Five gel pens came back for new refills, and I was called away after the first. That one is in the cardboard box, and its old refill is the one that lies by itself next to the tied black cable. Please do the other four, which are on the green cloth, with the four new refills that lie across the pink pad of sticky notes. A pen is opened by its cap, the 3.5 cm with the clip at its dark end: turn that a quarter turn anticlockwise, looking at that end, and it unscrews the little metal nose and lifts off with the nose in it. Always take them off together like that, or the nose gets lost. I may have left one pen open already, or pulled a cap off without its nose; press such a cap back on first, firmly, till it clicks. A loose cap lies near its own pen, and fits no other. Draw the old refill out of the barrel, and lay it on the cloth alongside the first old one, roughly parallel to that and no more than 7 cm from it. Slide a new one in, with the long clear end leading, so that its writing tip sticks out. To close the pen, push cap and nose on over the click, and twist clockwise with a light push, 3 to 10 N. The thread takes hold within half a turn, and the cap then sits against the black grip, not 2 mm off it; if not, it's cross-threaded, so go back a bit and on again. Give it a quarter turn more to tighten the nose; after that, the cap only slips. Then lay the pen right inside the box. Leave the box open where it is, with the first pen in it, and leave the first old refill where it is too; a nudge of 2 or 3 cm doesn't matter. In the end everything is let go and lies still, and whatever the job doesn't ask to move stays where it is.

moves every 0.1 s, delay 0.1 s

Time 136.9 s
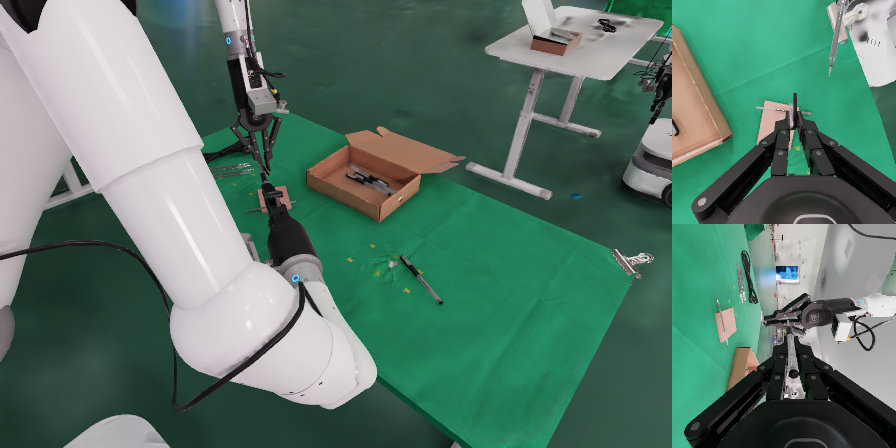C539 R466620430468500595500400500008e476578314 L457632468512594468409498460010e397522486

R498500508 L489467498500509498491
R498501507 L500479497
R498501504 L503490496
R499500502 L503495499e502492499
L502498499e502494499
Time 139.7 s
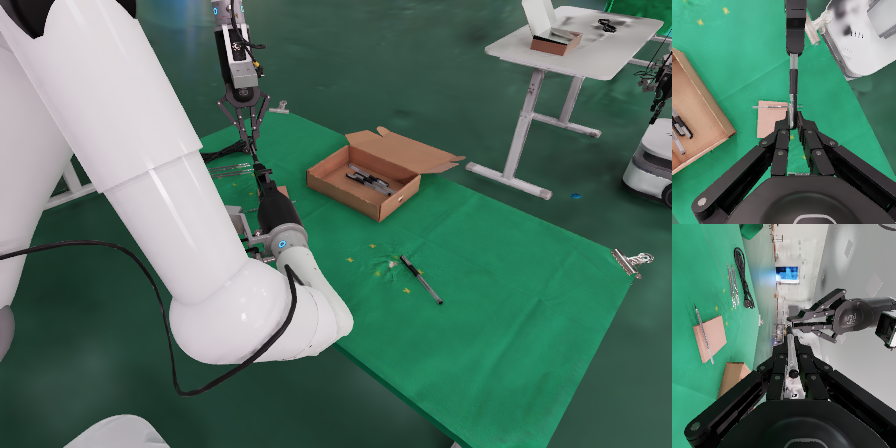C539 R459620449468500595500400500008e474582319 L453620467511594467405500469010e394514487

R497500508
R498500507
R498500507 L501499497
R499500505 L500499498
R499499503 L501499497
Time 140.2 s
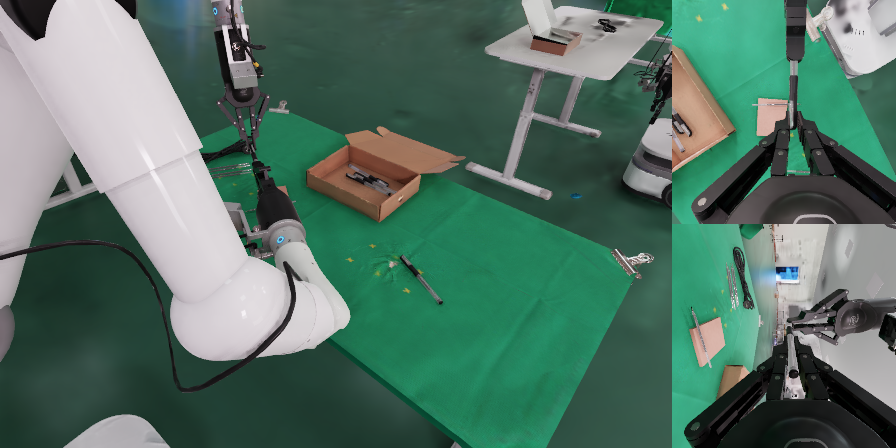C539 R458620451468500595500400500008e473582320 L452621468510594468405500469010e394514487

R500499502 L501499496
L501499496
L501499496
L501499496
L501499496
L501499496
R500499501493500523493 L501499497
R500499501486500546493 L501499497
R500499501484500551493 L502499497
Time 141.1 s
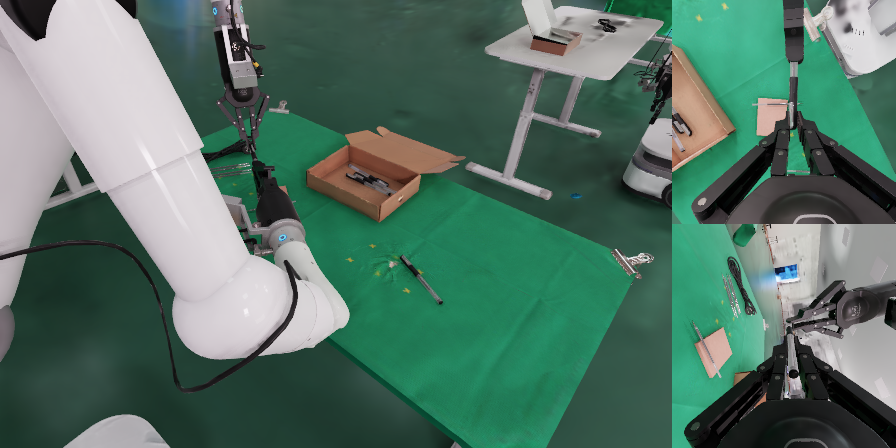C539 R458620452468500595525403508008e474582321 L452621468510594468405500469010e394514487

R501498501484500551493 L502499497
R501499501484500552493 L502499496
R501499501484500552493 L502499496
R501499501484500551493 L502499497
R501499501484500551493 L502499497
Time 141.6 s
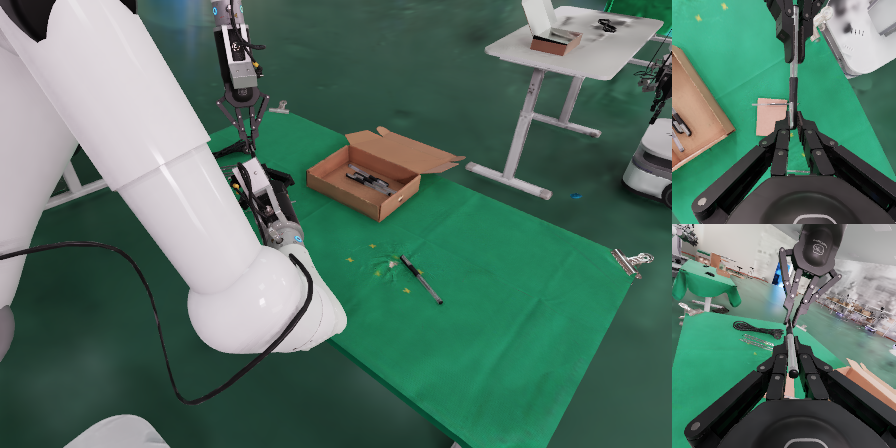C539 R458621452470498595594484529008e478581322 L452621468510594468405500469010e394514487

R501499501484500552493 L502499497
R501499501484500552493 L502499497
R501500501483500552493 L501500498
R502500501483500551493e504497497 L501500498
R501500501484500552493e503497498 L501500498
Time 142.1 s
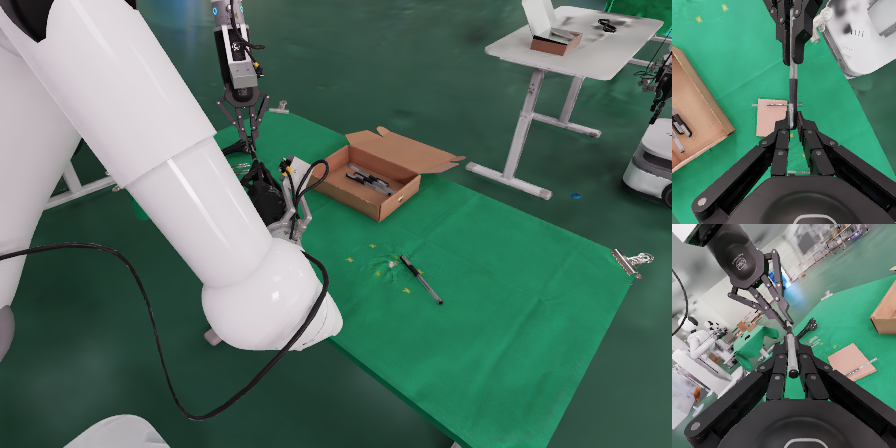C539 R459621452472499596560578518008e482578322 L452621468510594468405500469010e394514487

R501500501484500551493 L501499498
R500500501484500552493 L500499498
R501500501483500552493 L501500498
R500500501483500552493 L501500498
R501500501484500551493 L501499498
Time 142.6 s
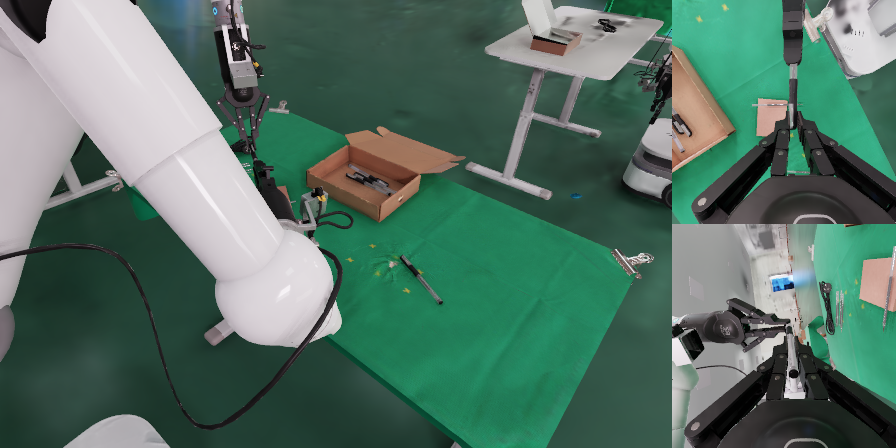C539 R458621452472501596475597492008e485576322 L452621468510594468405500469010e394514487

R500500501484500551493 L501499498
R500500500483500552493 L501500498
R501500500491500529493 L501500498
R501500501498500505493 L501499498
hold
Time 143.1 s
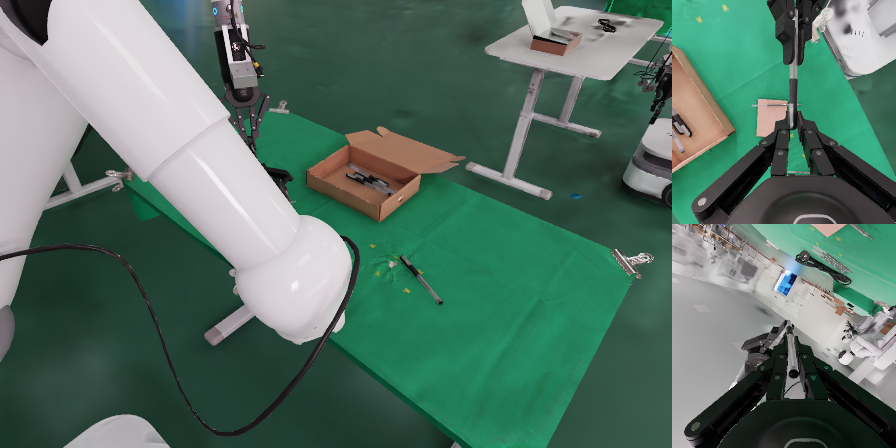C539 R458621452471502596417550474008e489574324 L452621468510594468405500469010e394514487

Re497501497
Re496502498
hold
hold
hold
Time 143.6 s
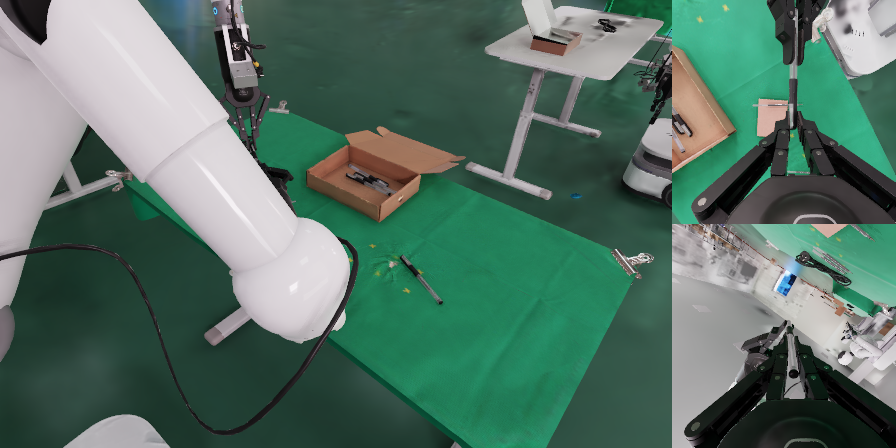C539 R458621452471503596418550474008e489574323 L453621468510594468405500469010e394514487

R500500501500500500519
R500500501500500500519
R500500501500500500516
L497503505
L497503505
L498502503
